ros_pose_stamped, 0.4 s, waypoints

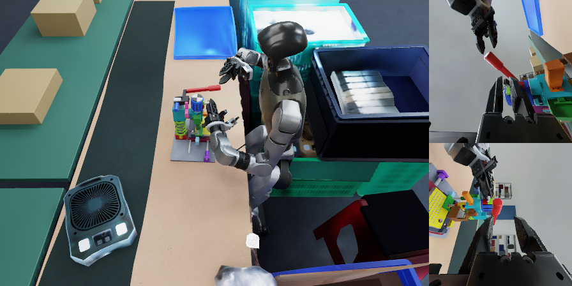R 193 -116 247, 60 80 1, 0 -1 100, 34. L 235 -29 207, 15 -96 24, 52 -13 -84, 10. Camera 260 737 948, -3 -61 -79, -100 5 0
right_pose: {position: {x: 0.1925, y: -0.1164, z: 0.2471}, orientation: {x: 0.224, y: 0.666, z: 0.675, w: 0.225}}
right_gripper: {position: 0.0339}
left_pose: {position: {x: 0.2351, y: -0.0294, z: 0.2070}, orientation: {x: 0.109, y: 0.606, z: -0.743, w: 0.260}}
left_gripper: {position: 0.0099}

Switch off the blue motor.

right_pose: {position: {x: 0.1926, y: -0.1162, z: 0.2471}, orientation: {x: 0.224, y: 0.666, z: 0.675, w: 0.225}}
right_gripper: {position: 0.0338}
left_pose: {position: {x: 0.2411, y: -0.0286, z: 0.1956}, orientation: {x: 0.100, y: 0.628, z: -0.724, w: 0.266}}
left_gripper: {position: 0.0000}
